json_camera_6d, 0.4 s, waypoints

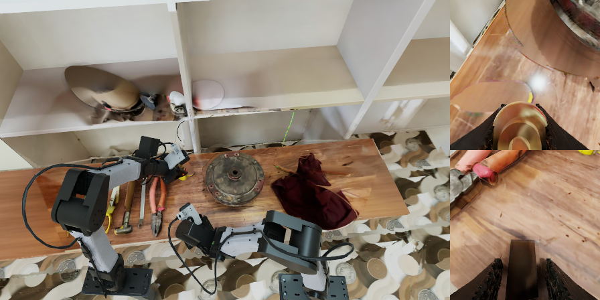R -126 257 969, -44 -10 89, 79 -52 33, 41. L -160 80 1056, 61 14 78, 49 71 -51, 27. Camera 963, -1 -55 -83
{"right": {"position": [-0.126, 0.257, 0.969], "rotation": [-0.428, -0.849, -0.309, 0.787, -0.519, 0.334], "gripper": 0.041}, "left": {"position": [-0.160, 0.080, 1.056], "rotation": [0.623, -0.694, -0.362, 0.487, 0.706, -0.514], "gripper": 0.027}}

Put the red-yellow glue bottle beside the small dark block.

{"right": {"position": [-0.128, 0.252, 0.963], "rotation": [-0.420, -0.851, -0.316, 0.787, -0.515, 0.339], "gripper": 0.042}, "left": {"position": [-0.158, 0.065, 1.055], "rotation": [0.613, -0.687, -0.390, 0.495, 0.718, -0.489], "gripper": 0.000}}
